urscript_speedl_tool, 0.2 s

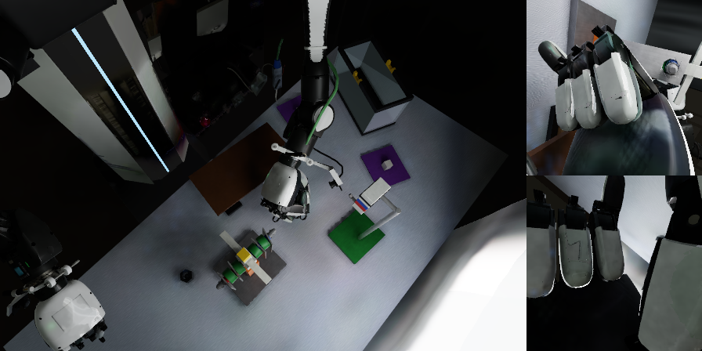R -364 728 -29, 8 99 7, -62 -1 78, 46, tips 39 103 69, 40 33 75, 23 74 8, 39 72 -5, 53 72 -17. L 83 794 221, 7 100 -6, -61 -1 -79, 44, tips 29 -107 73, 30 -37 76, 19 -74 9, 32 -73 -5, 47 -73 -20. Camera 857, 0 93 36, 100 0 0

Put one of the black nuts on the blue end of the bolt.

speedl(in_tool([0.000, 0.000, 0.000, 0.00, 0.00, 0.00]), a=5) # right
rq_move(120) # right
set_thumb([0.000, 0.000, 0.000]) # right
set_index([0.000, 0.000, 0.000]) # right
set_middle([0.000, 0.000, 0.000]) # right
set_ring([0.000, 0.000, 0.000]) # right
set_little([0.000, 0.000, 0.000]) # right
speedl(in_tool([-0.046, 0.030, 0.079, -0.01, 0.03, 0.00]), a=5) # left
rq_move(120) # left
set_thumb([0.000, 0.000, 0.000]) # left
set_index([0.000, 0.000, 0.000]) # left
set_middle([0.000, 0.000, 0.000]) # left
set_ring([0.000, 0.000, 0.000]) # left
set_little([0.000, 0.000, 0.000]) # left
